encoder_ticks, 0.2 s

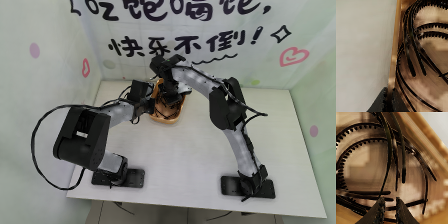R joints 44 133 118 -71 1 102, 336 77 56, 5 4 -100, -85 -52 -6, 14. L joints -14 79 32 -3 0 -7, 326 168 51, 62 -16 -77, -15 -99 8, 6. Camera -177 50 824, 51 3 -86, 7 -100 1
2551,3564,3388,1244,2055,3213,14,1890,2948,2412,2013,2045,1965,6

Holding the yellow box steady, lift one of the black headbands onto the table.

2551,3559,3425,1195,2056,3214,13,1890,2948,2412,2013,2045,1965,4
